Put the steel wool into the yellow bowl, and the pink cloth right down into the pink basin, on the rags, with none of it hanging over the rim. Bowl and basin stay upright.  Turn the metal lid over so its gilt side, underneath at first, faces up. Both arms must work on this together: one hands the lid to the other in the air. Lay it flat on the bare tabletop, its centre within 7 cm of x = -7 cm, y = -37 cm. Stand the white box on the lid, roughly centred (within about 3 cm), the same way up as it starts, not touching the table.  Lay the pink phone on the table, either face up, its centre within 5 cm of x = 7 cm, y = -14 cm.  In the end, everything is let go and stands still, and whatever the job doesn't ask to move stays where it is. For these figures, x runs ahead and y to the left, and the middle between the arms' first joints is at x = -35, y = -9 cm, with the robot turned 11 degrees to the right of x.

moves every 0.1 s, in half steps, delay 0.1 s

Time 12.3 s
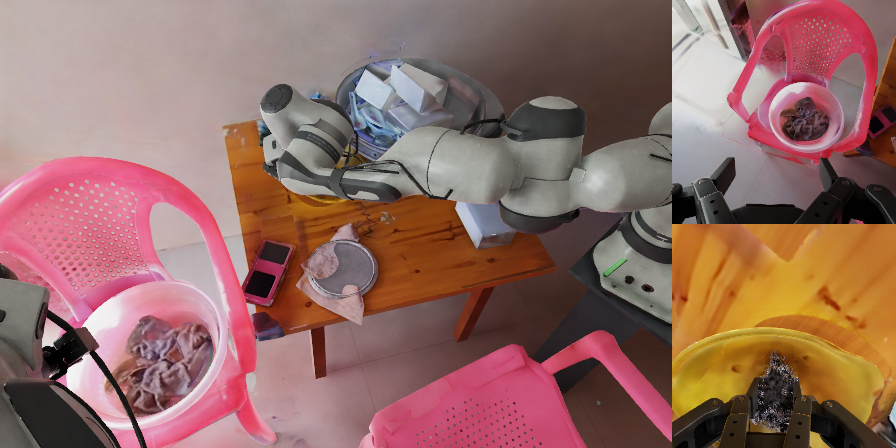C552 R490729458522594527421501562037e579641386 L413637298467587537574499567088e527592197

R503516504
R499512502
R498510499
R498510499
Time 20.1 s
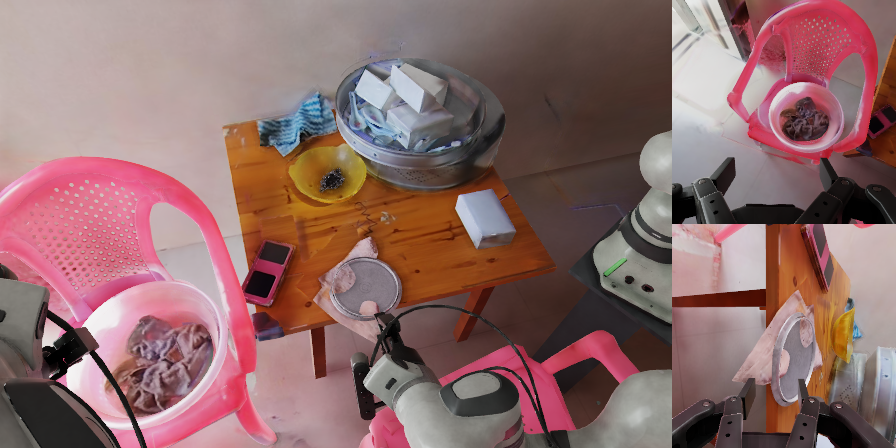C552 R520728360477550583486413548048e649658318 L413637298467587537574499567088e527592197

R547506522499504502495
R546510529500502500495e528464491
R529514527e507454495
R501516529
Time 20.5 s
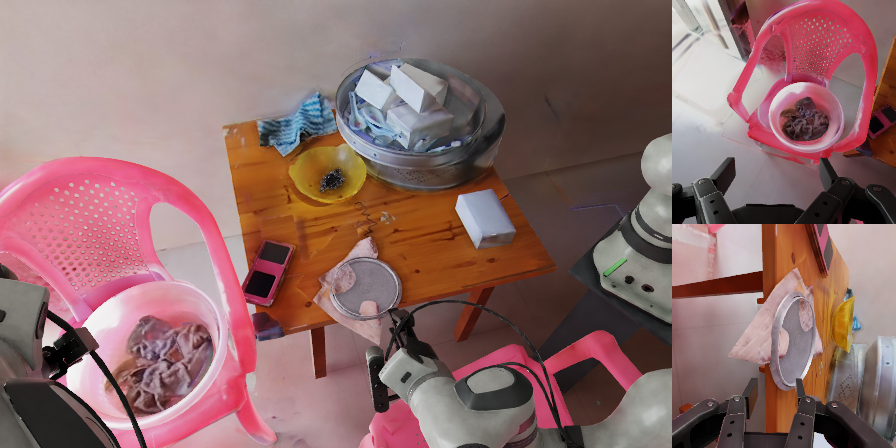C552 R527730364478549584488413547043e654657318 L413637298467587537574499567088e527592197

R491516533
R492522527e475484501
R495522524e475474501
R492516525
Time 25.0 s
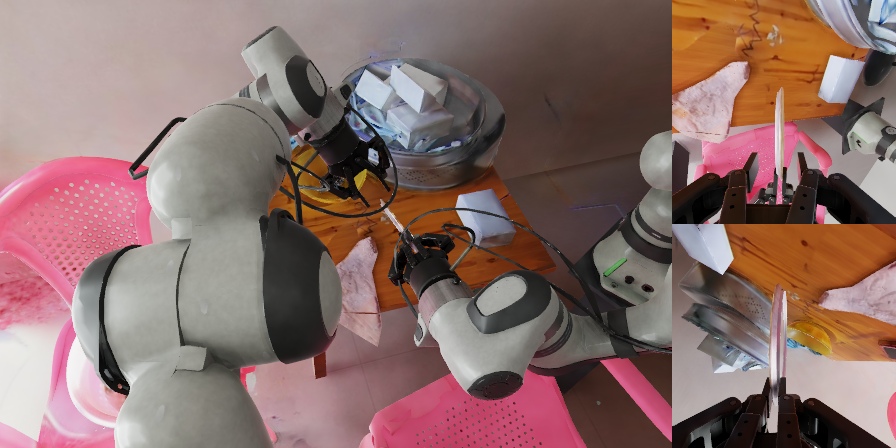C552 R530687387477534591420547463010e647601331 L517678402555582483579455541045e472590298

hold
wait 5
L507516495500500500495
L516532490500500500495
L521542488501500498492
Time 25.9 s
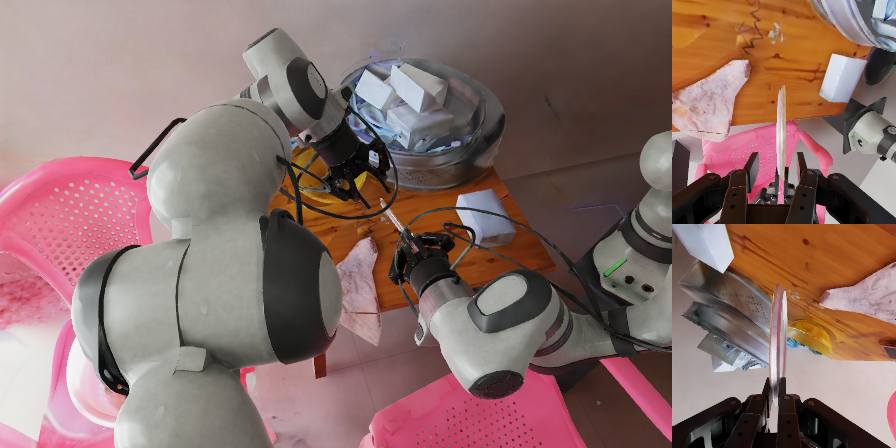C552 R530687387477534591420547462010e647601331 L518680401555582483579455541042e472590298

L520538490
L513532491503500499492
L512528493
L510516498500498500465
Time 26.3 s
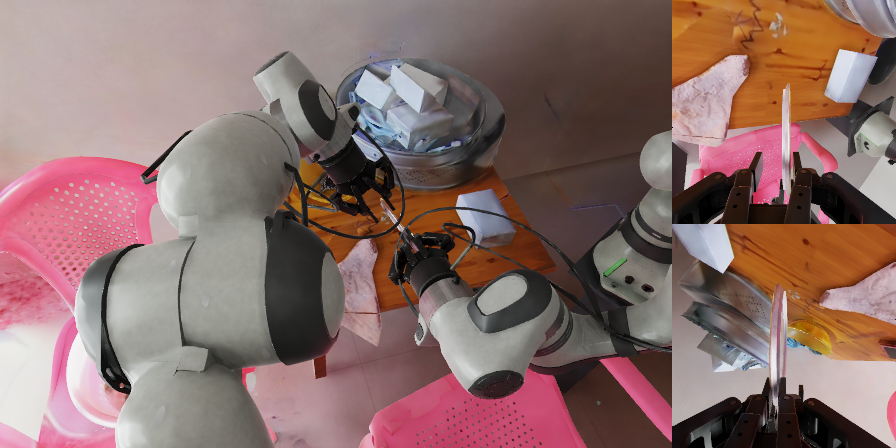C552 R530687387477534591420547462010e647601331 L521688398555582483579455541034e472590298

L504504502500498500469
L498498504500500500472
R505498503 L495502502500500500482
R507498503 L491506500499500502491
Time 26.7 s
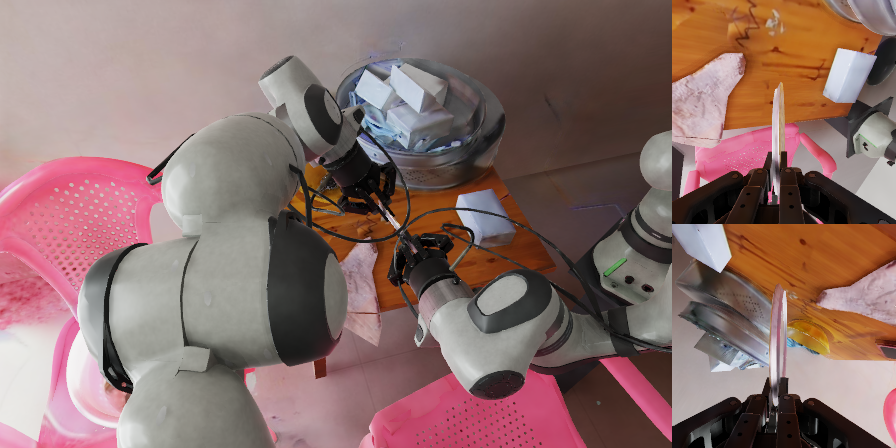C552 R529687386476535591421547461010e647601331 L523688398556581483579454541010e473590298

R507498503 L492506498499500502491
R507498503 L492506498499500502491
R507498503 L492506498
R507498503 L492506498
R507500503 L491506500
R505498503502502501527 L489506499
R505498503502502501527 L489506499
R505498503502502501526 L489506499
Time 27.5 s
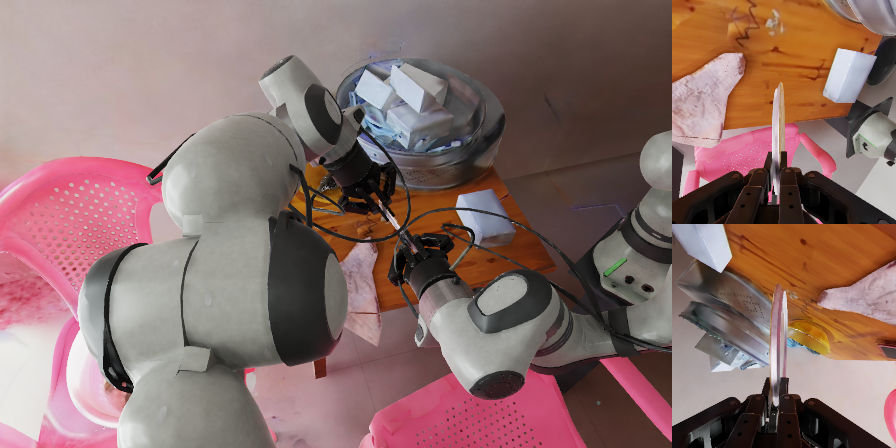C552 R530687386477534591420547462016e647601331 L523688398556581483579455542010e473590298

R501502498500500500516 L494504499
R503496479500500500513
R506490463500500500506
R521482446491504500518 L521522508514498485491
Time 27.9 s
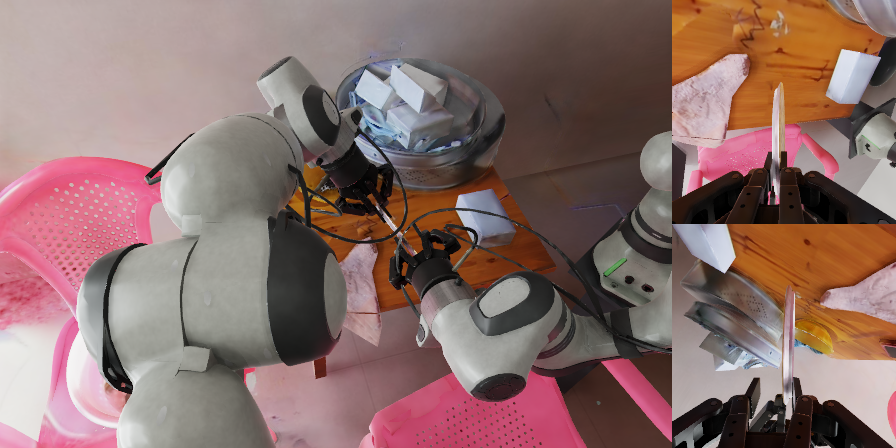C552 R531686385477533592420547463041e648600332 L522689398555582483579455541010e472590298

R533482445482506500513 L541544515527498471491
R541486475469510501524 L558574519538494458491
R546496502462512500514 L563576521540494453491
R543506521462512500523 L567574527545492448491
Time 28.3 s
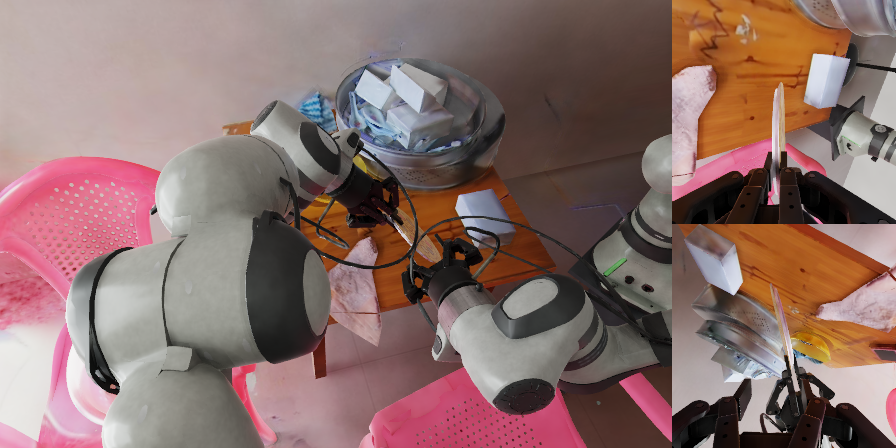C552 R537683376481543588418542462057e652594336 L529697400569573496570436533010e469591299

R538504514468510502514 L562576528544492450491
R530502508475508501515 L547564522533494463491
R524502505479508501509 L533552518523496475491
R513502504484506501508 L517534515513498486491
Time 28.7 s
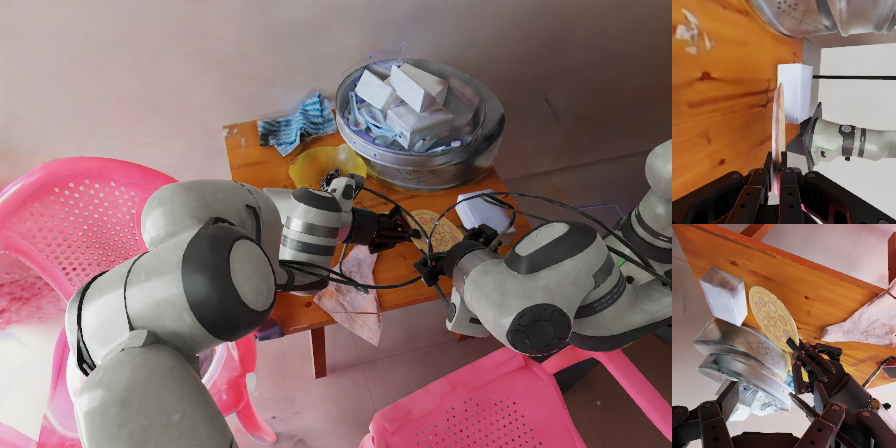C552 R546684380489564576414532460083e655580351 L542714405589542517541410512010e456608307

R510500503488502503500 L511536510506496492491
R503500499493500501500 L503542504
L500538504
R495500497 L500520504
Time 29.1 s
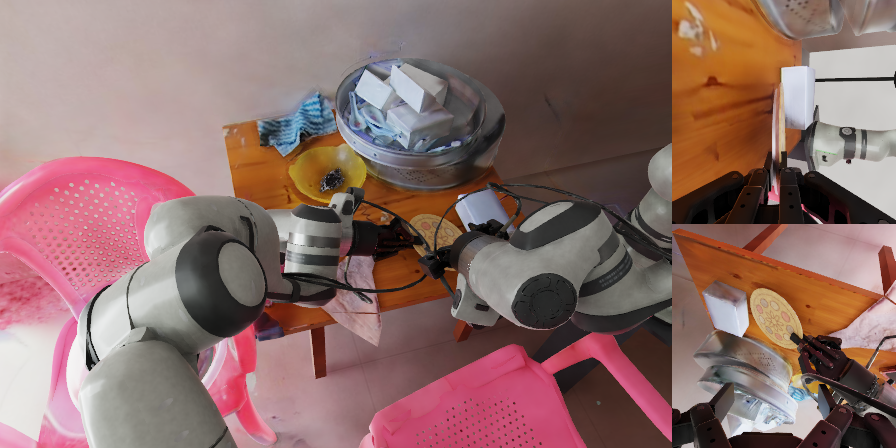C552 R549684381491569572413529460087e656576356 L544721406591537520536407508010e454617310

R495500497 L500508504
R495500496
R495498497
R495498497
R495498497
R495498497
R495498497
hold
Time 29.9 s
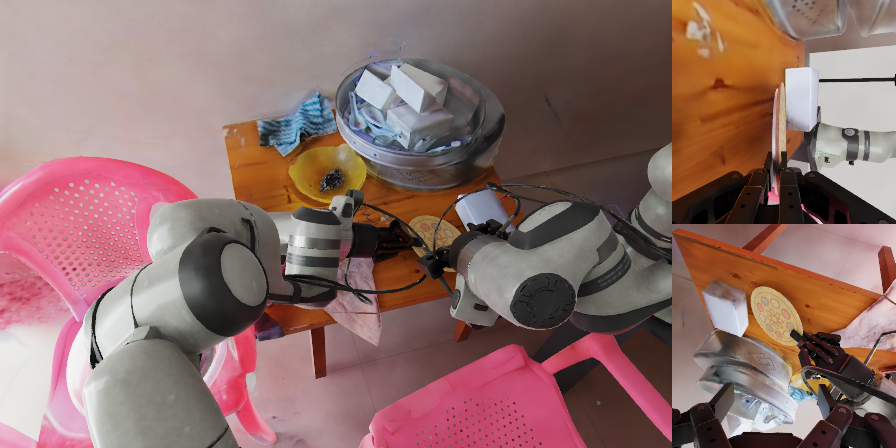C552 R548684381491569571413529460087e656576356 L544723406591537520536407508010e454619311

hold
hold
R513512515491502500500 L500500500500500500540
R528522533484506501500 L500500500500500500540
R545534550473508500500 L500500500500500500540
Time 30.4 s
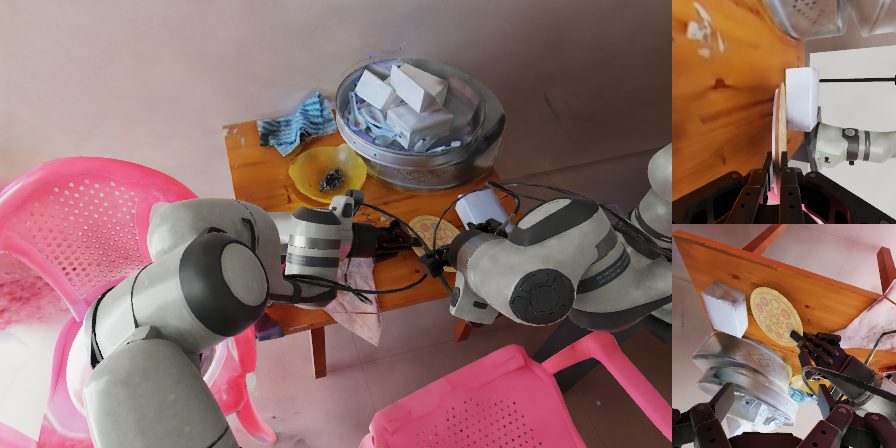C552 R549685383492572569412528461087e656575358 L544723406591537520536407508016e454619311

R549536555471508501500 L502498501500500500540
R553538556471508501500 L502498501500500500540
R554540559471508501500 L503498499500500500535
R552538558471508501500 L500500500500500500526
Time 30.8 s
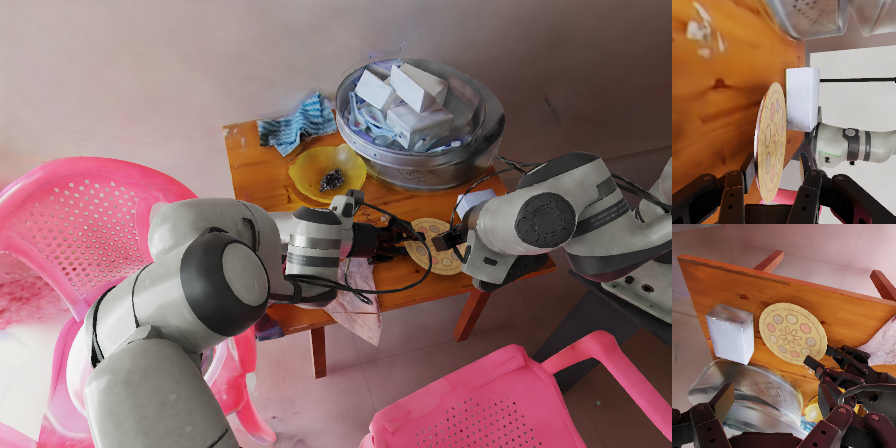C552 R559692394496584554410520462087e661570368 L544723406591537520536407508055e454619311

R552538558469508501500 L500500500500500500516
R553538556469508501500 L476498495499500502506
R553536556469508501500 L454496489
R553536556469508501500 L447472486496504527500
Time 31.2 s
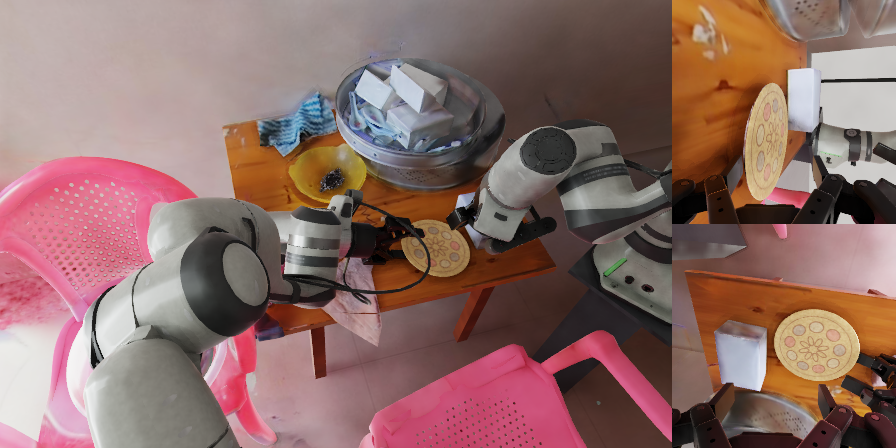C552 R570700407499594535407512465087e666569373 L541723406590538520537408509076e456616310

R551536555469508501500 L461454484492506549500
R545536550471508501500 L480444486488504567500
R541534544473506500500 L485460480488504567500
R534528536479506501500 L459500465488506567489
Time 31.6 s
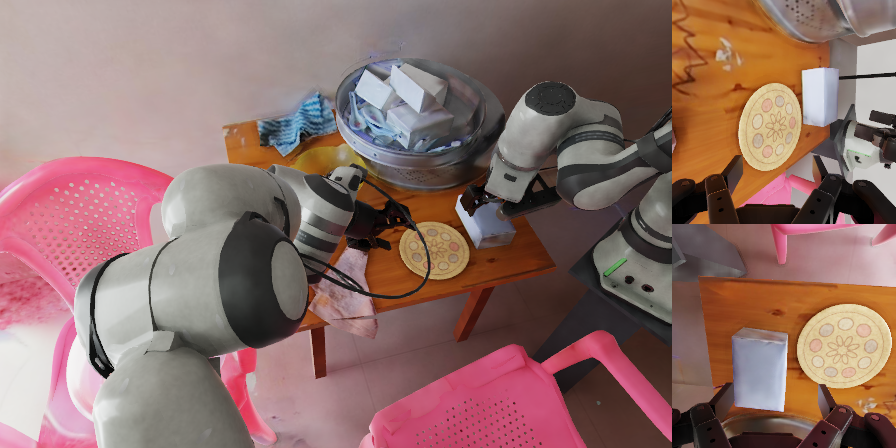C552 R579707417500599517405505469087e666567379 L534714404575564516563423511076e465599304

R529522532482506500500 L452506461486506566489
R521518521487502500500e490494535 L455514454487504569481
R515514516489502499500e492494531 L457520451488504567490
R511510510493502501500 L457524455490502557485
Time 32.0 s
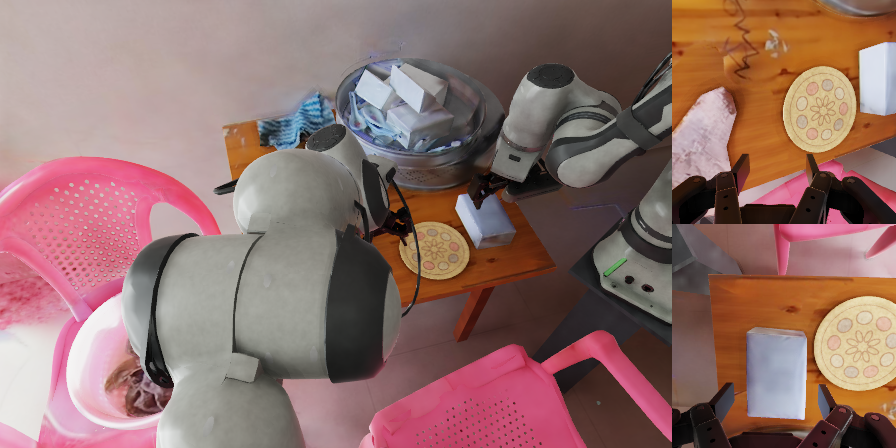C552 R585711425500600504404501472087e664565386 L525715396532595506594468512058e484587296

R511508510493502501500 L460518463491502547493
R507506503 L471510477493502532492
R503504499 L481508484496502522500
R498502495 L490506493497500510500
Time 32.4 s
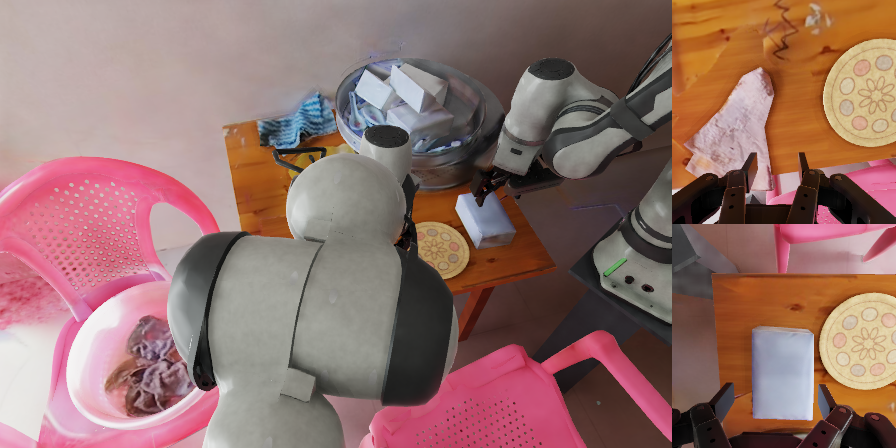C552 R587712427500600500404500473087e663565389 L519717389502600501599498511046e493585293

L495506496
L499504497
R501504498 L499504497
R501504498 L499504497
L499504497
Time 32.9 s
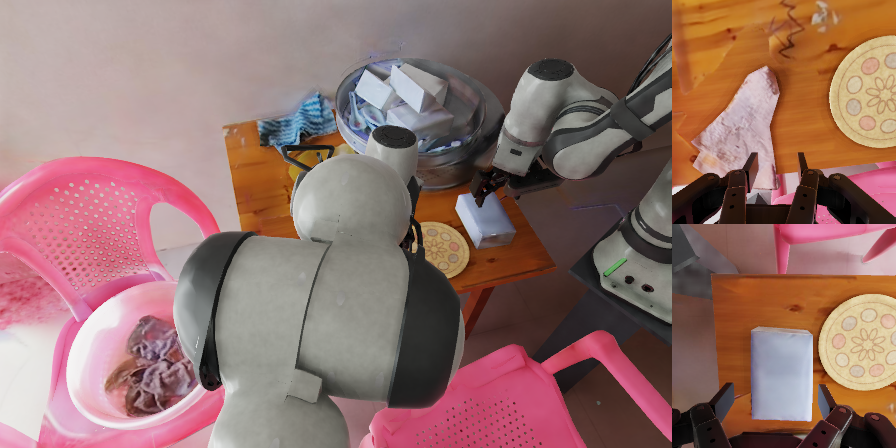C552 R587713426500600500404500473087e663565389 L518718389499600500599501512045e494585293

L499504497
hold
hold
hold
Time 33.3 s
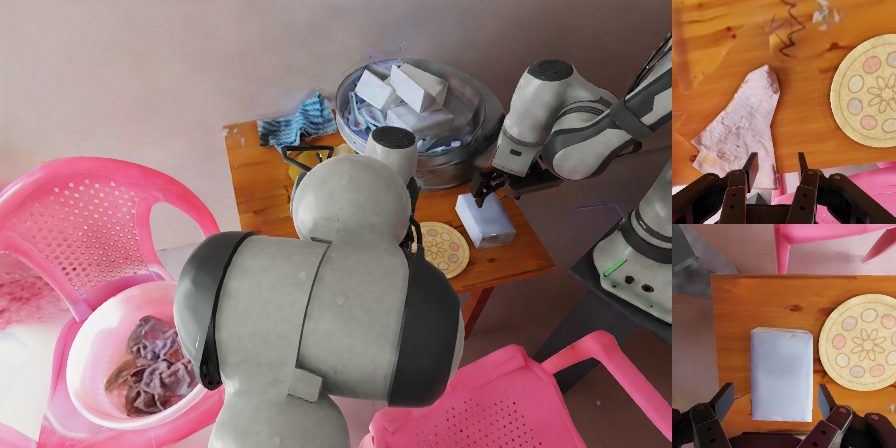C552 R587713426500600500404500473087e662565389 L518718389499600500599501512045e494585293

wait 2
R498518495 L492530498500492500500
R495536491 L485558495500484500500
R495544493 L479574497502484501500
R496536498 L484564497503486499500
R498526504 L492540498502492501500
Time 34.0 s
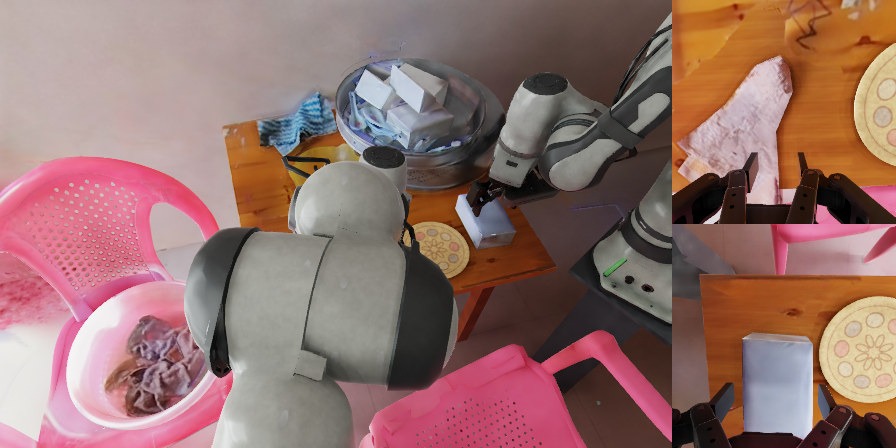C552 R586719425500600499404500474087e655565394 L515728388499600499598501520045e494589297

R497528501 L496534500
R497530501 L501522503
R497532501 L500514504
R499528502 L499504502500500500460
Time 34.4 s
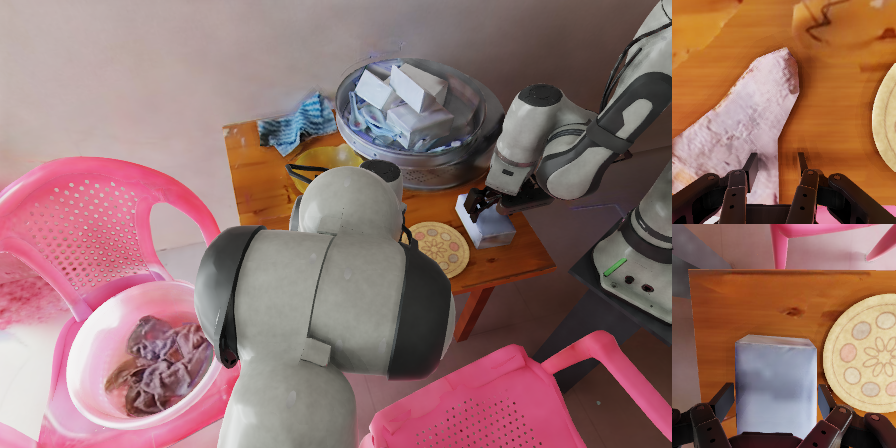C552 R586726425500600499404500474087e646565400 L514736387500600500597500523045e495593300

R499528502 L497504501500500500460
R499516502503500499460 L499504502500500500460
R497506501501500498460 L501506498500500500468
R497498501501500498460 L497508496500500500479
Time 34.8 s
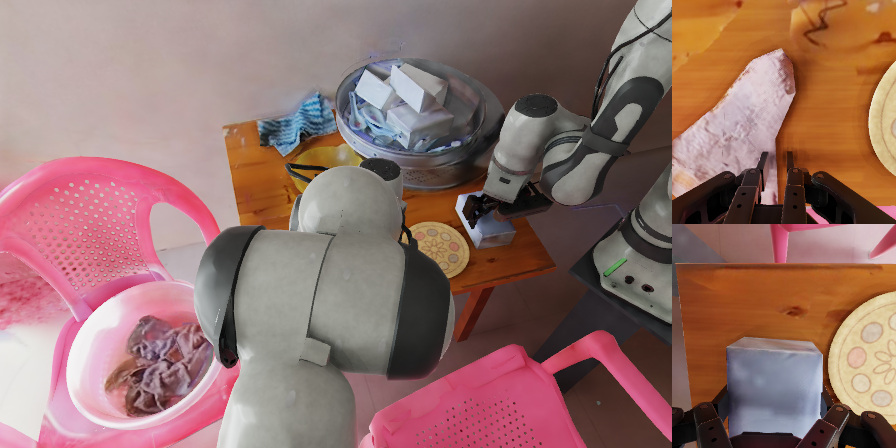C552 R586730425500600500404500474080e640567405 L515735388500600500597500523017e495593300

R498498499500500500460 L494508495499500502489
R497500501500500500460 L495506496499500502491
R499500502500500500460 L495506496499500502491
R499498502 L497506496499498502491
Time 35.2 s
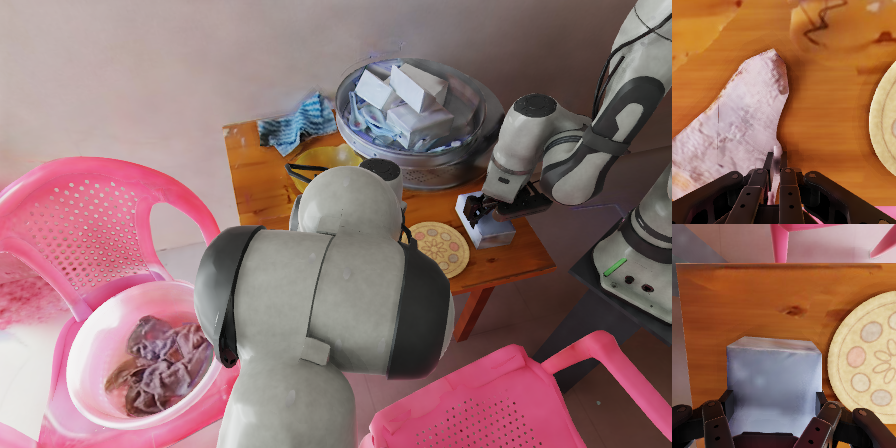C552 R586730425500600500403500474076e641567405 L514735388500600500597500523010e495593300

R499498502 L497506496
R499498502 L497506496
R500500500 L497506496
R493466497 L493472497
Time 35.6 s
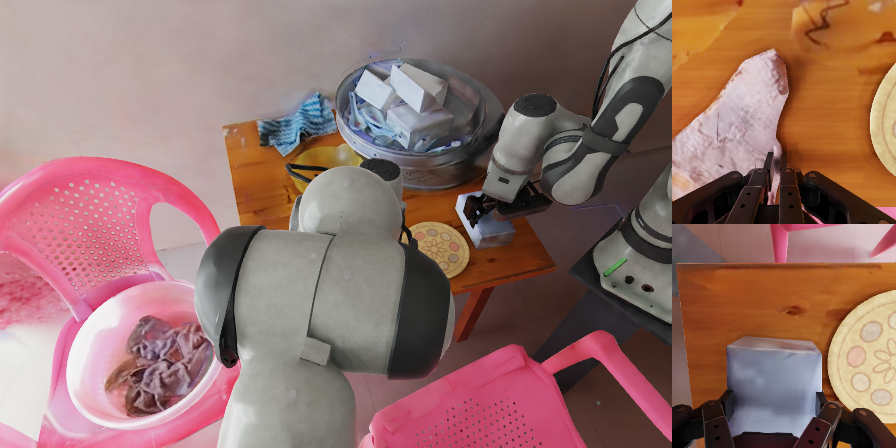C552 R586730425500600500403500474076e641567405 L514735388500600500597500524010e495593300

R487432494 L489438495
R443430466 L485392495
R407460440 L484374492
R380498431 L478376490
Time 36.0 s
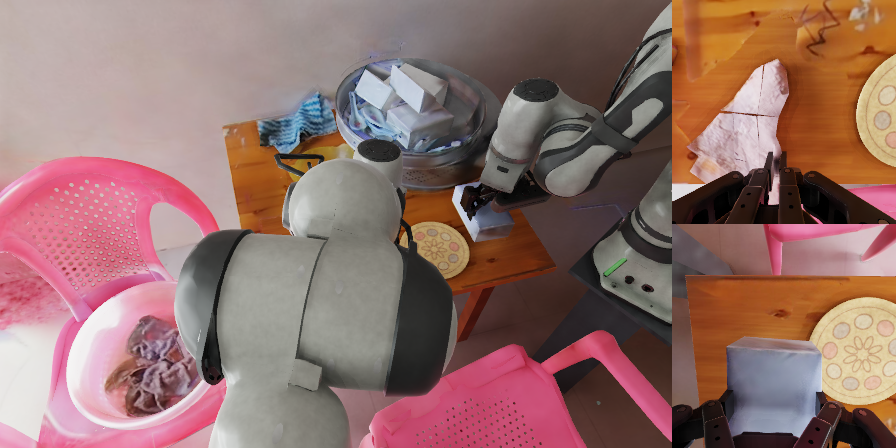C552 R579719420500600501404500474076e650565395 L512721388499600500597501524009e493586294

R380502440 L475382488
R408506456 L467384486
R431512463 L463386485
R468530484 L465406485
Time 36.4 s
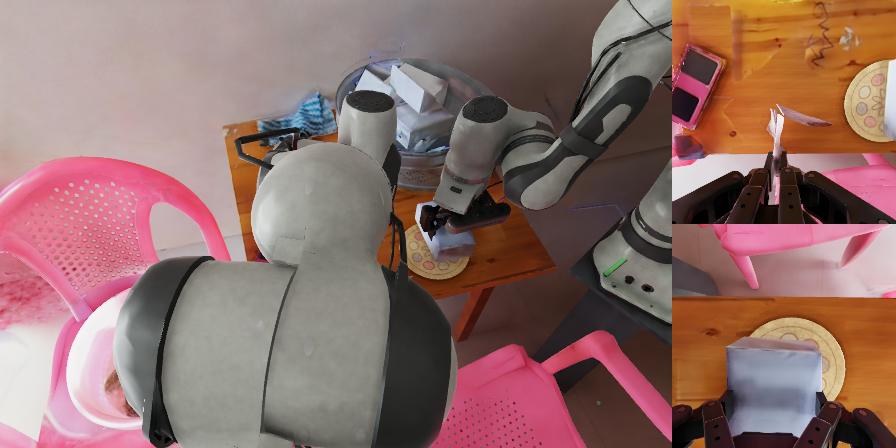C552 R557720408500600500403500474076e636568403 L506696386499600500597501524009e489576281

R485538495 L467422486
R498530504 L477448491
R498516504 L483460494
R496500503 L495482497
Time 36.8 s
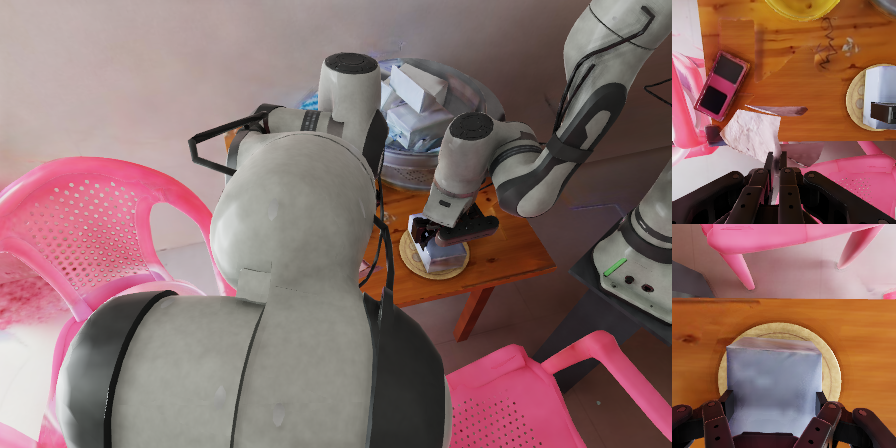C552 R555727407501600499403501474076e628571408 L500682384499600499597501524009e487572273

L498494499
hold
hold
hold
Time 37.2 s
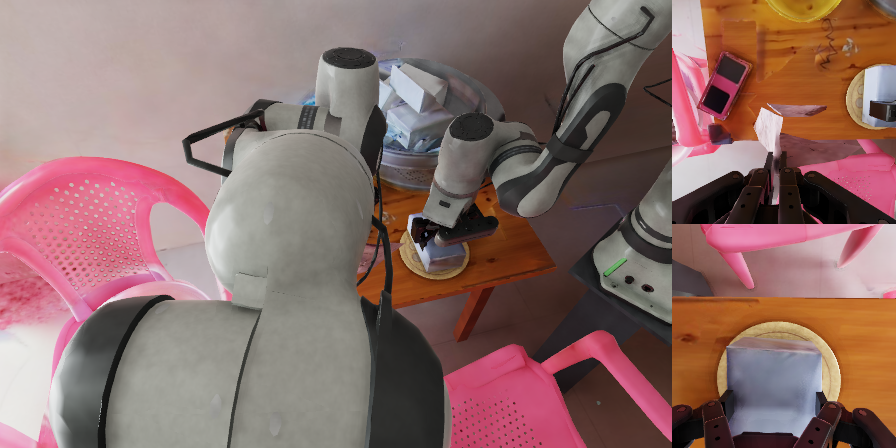C552 R555727407501600500403501474076e628571409 L500680383499600499597501524009e487571273

hold
hold
hold
hold
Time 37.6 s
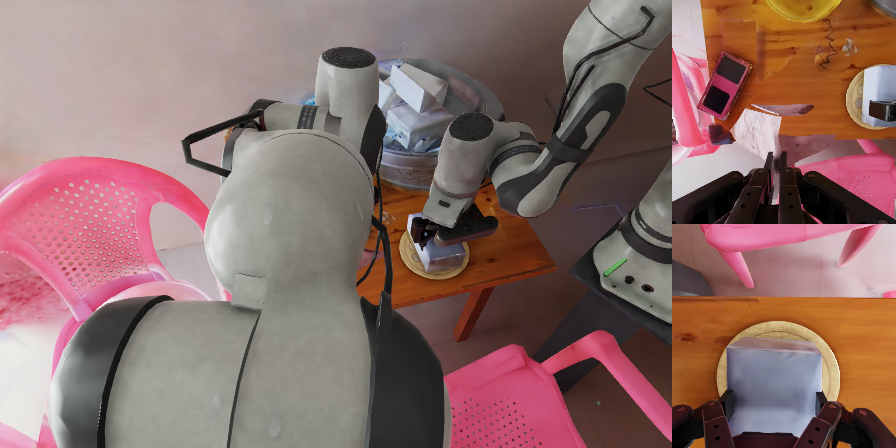C552 R554727407501600500403501474076e628571409 L500680383499600499597501524009e487571272

hold
hold
hold
hold
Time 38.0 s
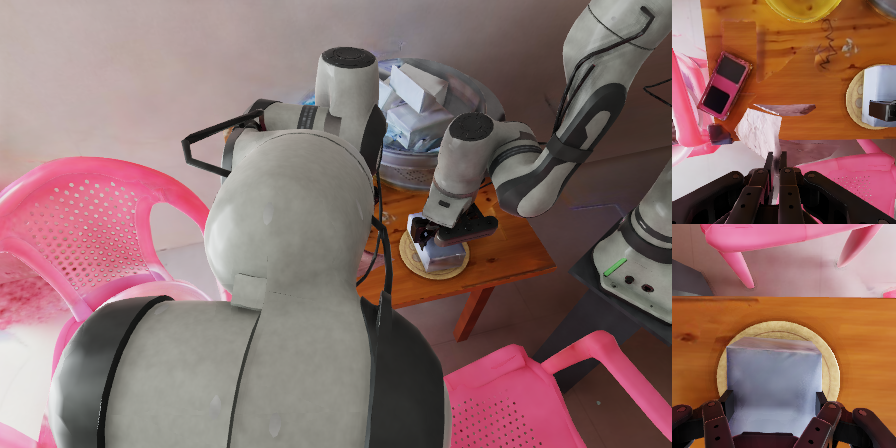C552 R554727407501600500403501474076e628571409 L500680383499600499597501524009e487571272

hold
hold
hold
hold
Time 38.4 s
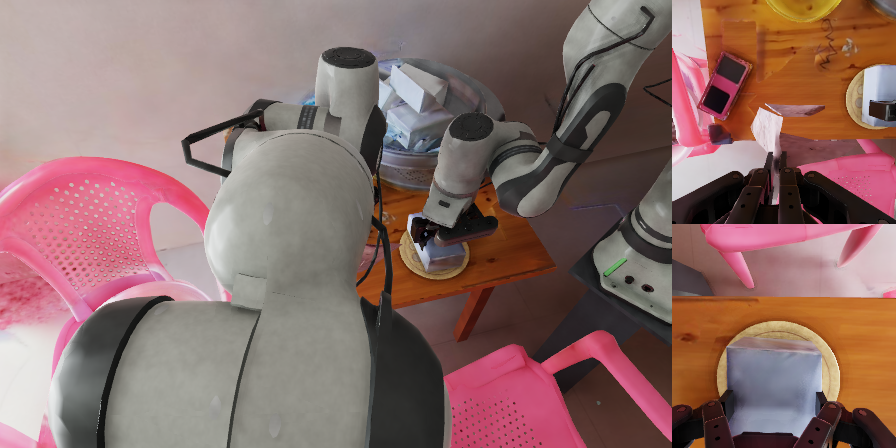C552 R554727407501600500403501474076e628571409 L500680383499600499597501524009e487571272

hold
hold
hold
hold
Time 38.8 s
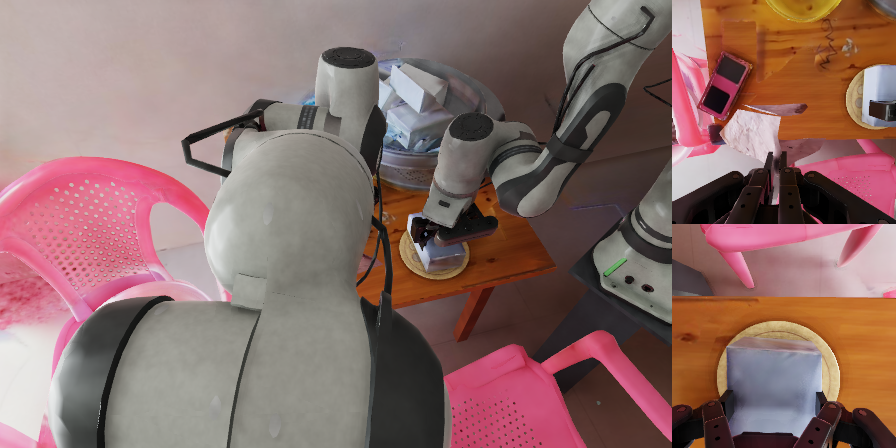C552 R554727407501600500403501474076e628571409 L500680383499600499597501524009e487571272

hold
hold
hold
hold
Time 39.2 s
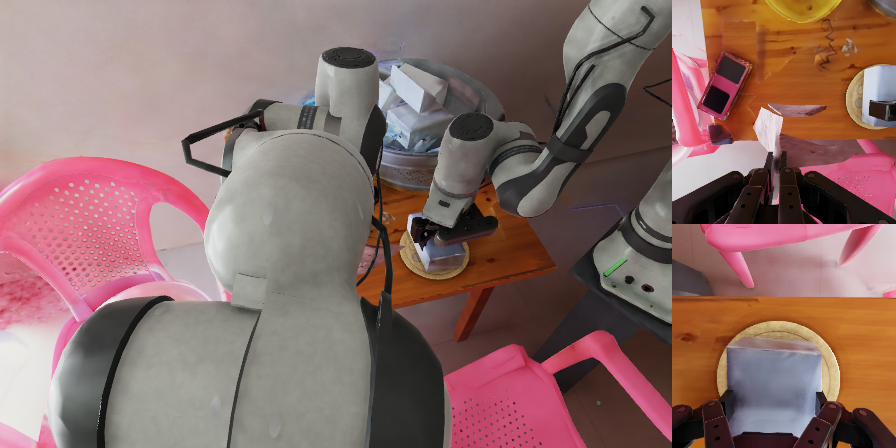C552 R554727407501600500403501474076e628571408 L500680383499600500597501524009e487571272

hold
hold
hold
hold
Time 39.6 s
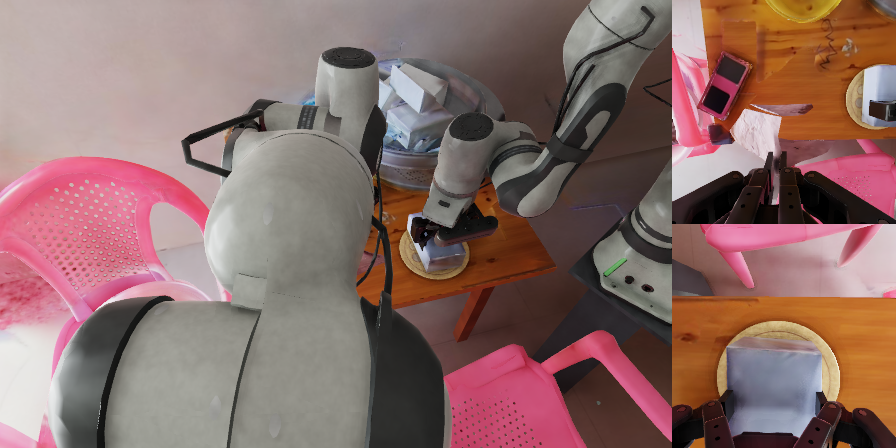C552 R554727407501600500403501474076e628571408 L500680383499600500597501524009e487571272

hold
hold
hold
hold
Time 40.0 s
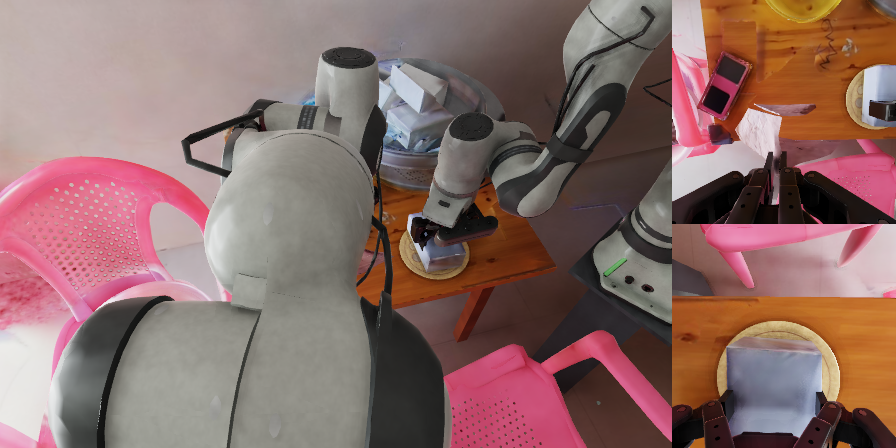C552 R554727407501600500403501474076e628571408 L500680383499600500597501524009e487571272

hold
hold
hold
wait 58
R500500500500500500514 L461496488503500499492
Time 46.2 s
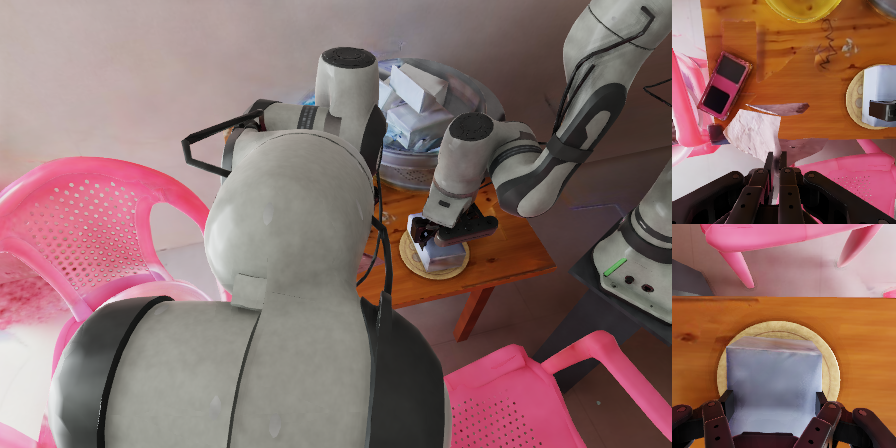C552 R555727407501600500403501474076e628571408 L500680383499600500597501524009e486571272

R500500500500500500512 L423492476504498500492
R500500500500500500512 L382488464506496501492
R500500500500500500506 L378486459505496503492
R501476498 L378488459505496503492
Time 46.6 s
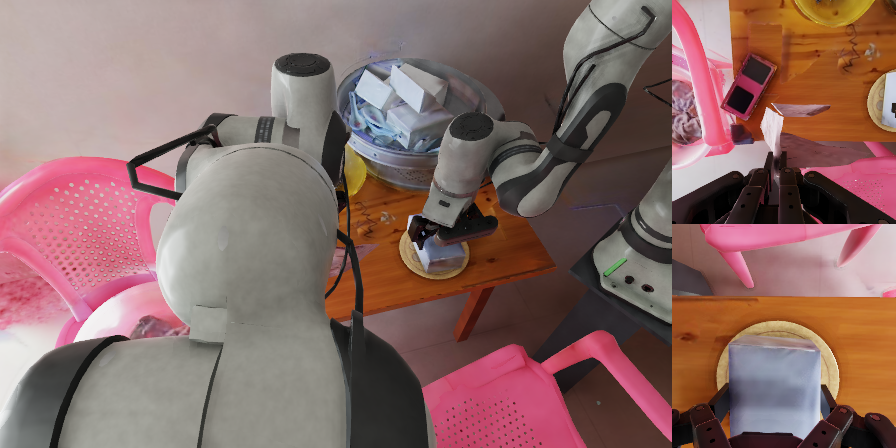C552 R554727407500600500403500474088e629571408 L482678378499600502596501526009e483568265

R501452498 L377488461505496503492
R503426499498502499500 L374490462506496501492
R505424498494504499500 L376492463505496503492
R465438499487512500500 L376498463505496503492
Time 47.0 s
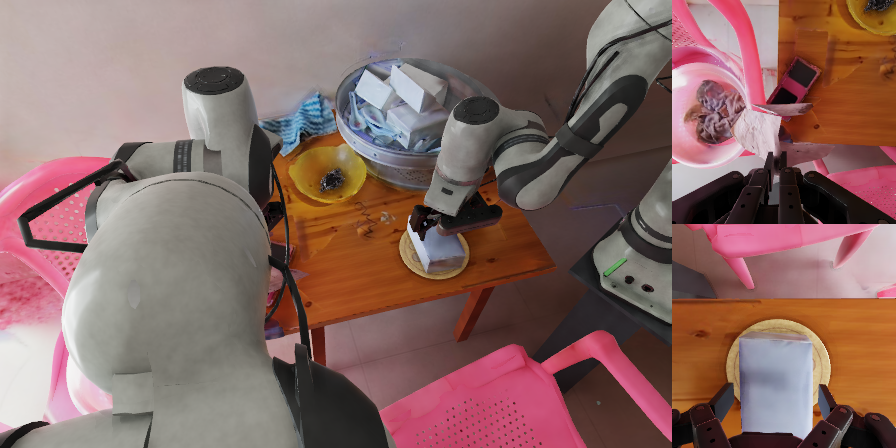C552 R554716407500600500403500475088e635568403 L456676370497600506595501530009e479566257

R426452498483518499500 L379502462505498503492
R383486499481520498500 L377512461506498501492
R372512503481518498500 L375516460508496502492
R367526501483516499500 L378526464508496502492
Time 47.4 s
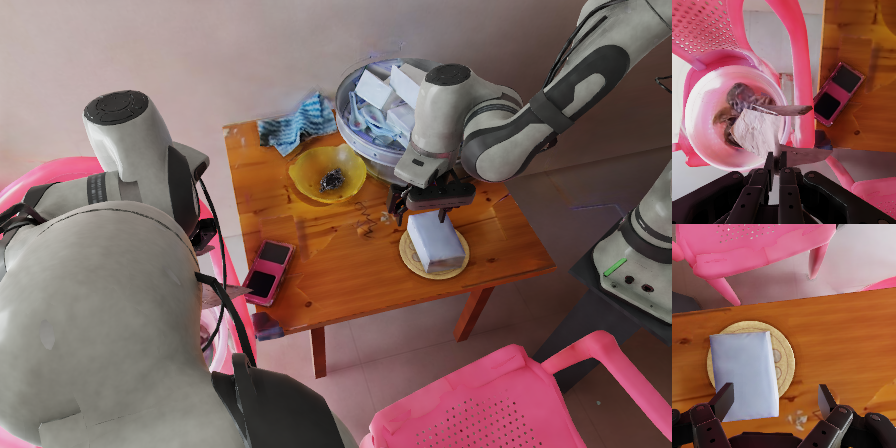C552 R538708407499599488401497488088e632570405 L430676362496599510594501533009e475566253

R369522500483518499500 L381532465505496503492
R368514499486518498500 L386552470504496502492
R370518502486516498500 L391562472504496502492
R369520501485516499500 L413588478504498500492
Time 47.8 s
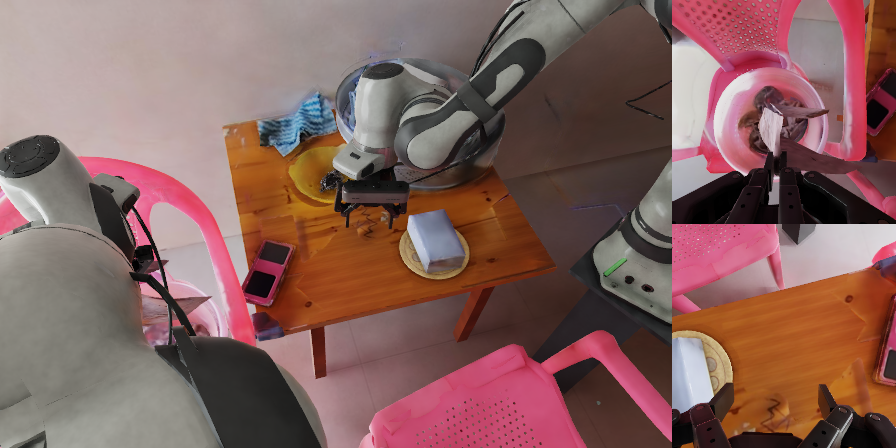C552 R511712407496597477400497502088e613583418 L405684354494599514593501537009e471567258

R368520503485518499500 L430606484504500500492
R369518501483518499500 L462624495
R369518500484516497500 L479630501
R384516502486514498500 L497632507
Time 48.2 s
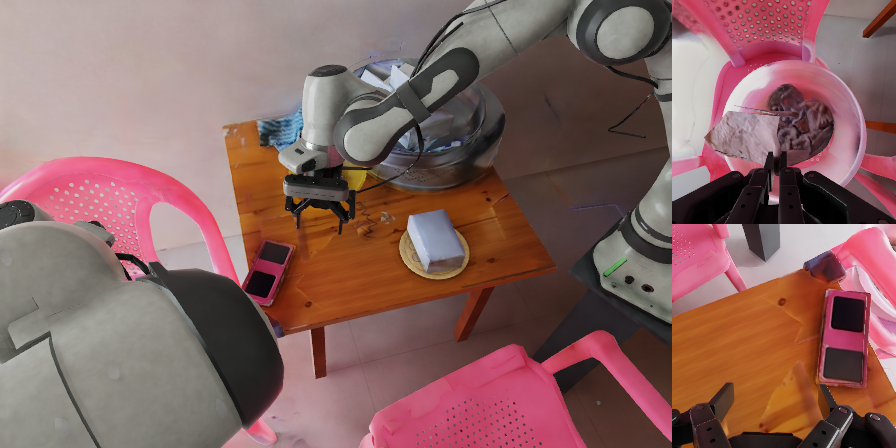C552 R484716407493594467401498515088e597601424 L393707350494599515593500537009e463574272

R399514503487514498500 L497630505
R428508501491510500500 L500612504
R449506504494506499500 L504592506
R468504502 L508572506
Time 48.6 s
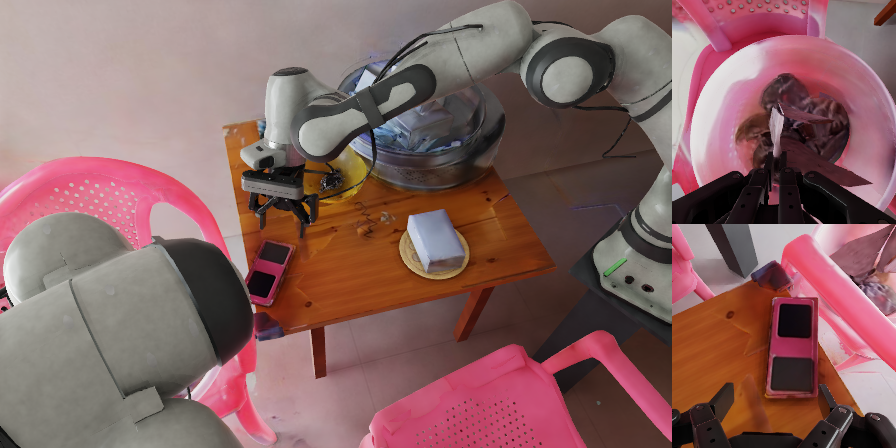C552 R466719407490591461403499524088e586619423 L393732350493599515593500537009e455585286

R471504501496504498500 L512570503
R484506501 L515580496
R494504504 L510576503
R502502505 L506558505
